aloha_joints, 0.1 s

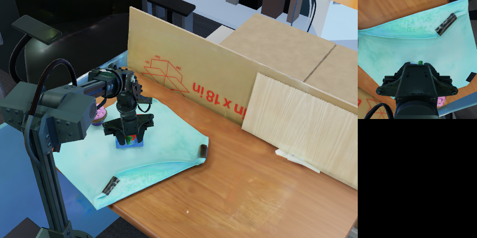R joints 23 3 29 -1 56 150, 257 109 60, 2 2 -100, -81 59 -1, 24. Camera -153 -349 732, 54 44 -71, 63 -78 0
[0.408, 0.060, 0.500, -0.016, 0.972, 2.617, 0.47]

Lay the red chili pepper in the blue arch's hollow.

[0.433, 0.070, 0.509, -0.016, 0.952, 2.643, 0.27]
